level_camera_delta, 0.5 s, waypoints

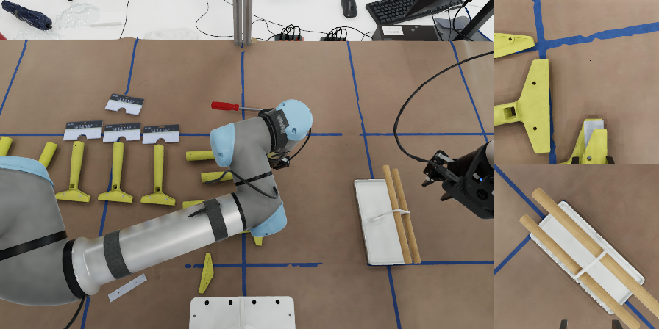R 438 577 169, 0 100 0, -71 0 71, 45. L 52 743 285, -13 99 6, 98 14 -11, 26. Camera 779, 2 93 37, 100 -2 0

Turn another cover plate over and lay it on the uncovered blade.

R500500500500500500499 L497509505500498501478
